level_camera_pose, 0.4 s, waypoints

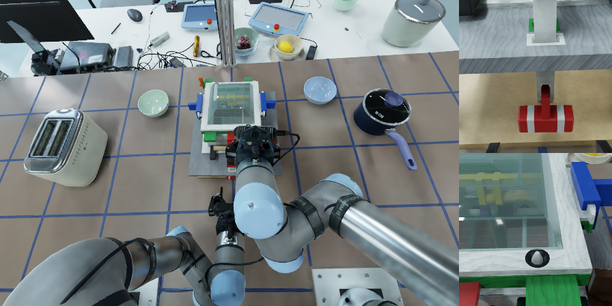R 32 542 284, 2 65 76, 100 0 -2, 35. L -30 705 183, 2 49 87, 100 0 -2, 66. Camera 795, -5 91 41, 100 6 0
R508635321502565576600500498035 L492676296502549587600500498066

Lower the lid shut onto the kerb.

R508637321502565576600500498000
